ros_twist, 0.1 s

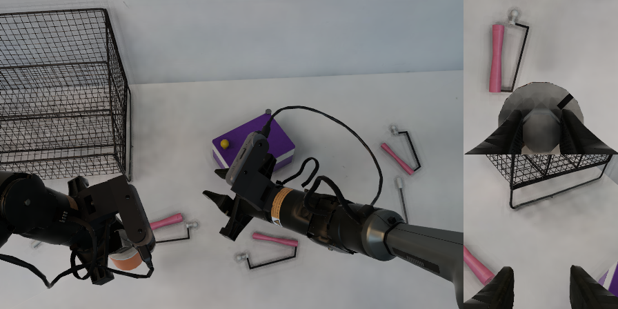R 326 0 128, 52 68 -51, 84 -52 17, 35. L 227 142 178, 13 -29 -95, -95 -32 -3, 21. Camera 10 -6 783, 49 -3 -87, -6 -100 0

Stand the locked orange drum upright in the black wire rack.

right_twist: {linear: {x: 0.147, y: -0.057, z: -0.005}, angular: {x: -0.08, y: 0.52, z: -0.84}}
right_gripper: {position: 0.034}
left_twist: {linear: {x: 0.197, y: 0.151, z: 0.078}, angular: {x: -0.10, y: 0.03, z: 1.42}}
left_gripper: {position: 0.000}
